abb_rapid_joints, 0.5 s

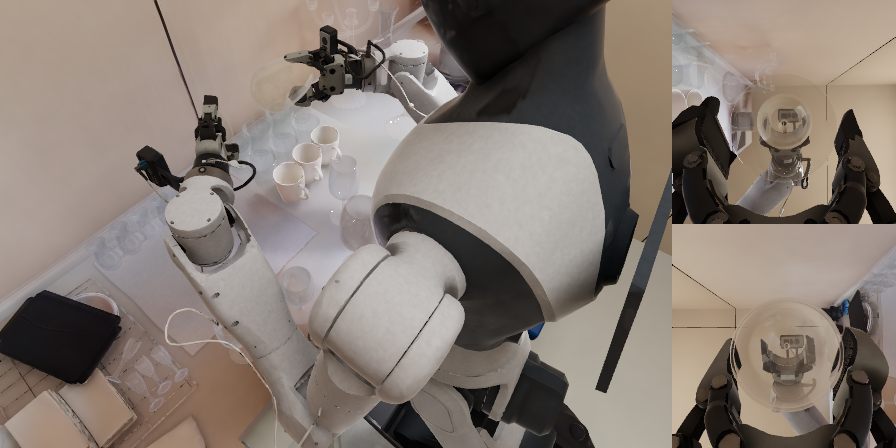R joints -74 -67 90 -128 30 42 26, 461 -110 370, 72 69 0, 0 0 -100, 81. L joints 74 -81 -88 -126 -14 41 -35, 465 78 371, 70 -72 -1, 1 -1 100, 88. Camera -59 395 815, 38 -48 -79, -79 -62 0
T_ROB_R: MoveAbsJ [-73.6,-67.4,89.5,-128.1,29.8,42.1,26.0], vmax, fine, tool0;
T_ROB_R: g_MoveTo 80.6;
T_ROB_L: MoveAbsJ [73.7,-80.6,-88.0,-125.8,-14.4,40.8,-35.3], vmax, fine, tool0;
T_ROB_L: g_MoveTo 87.7;

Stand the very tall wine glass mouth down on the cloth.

T_ROB_R: MoveAbsJ [-71.3,-60.5,90.2,-126.2,32.1,41.8,31.7], vmax, fine, tool0;
T_ROB_R: g_MoveTo 107.0;
T_ROB_L: MoveAbsJ [73.2,-79.0,-89.0,-125.2,-14.6,40.7,-37.0], vmax, fine, tool0;
T_ROB_L: g_MoveTo 61.5;
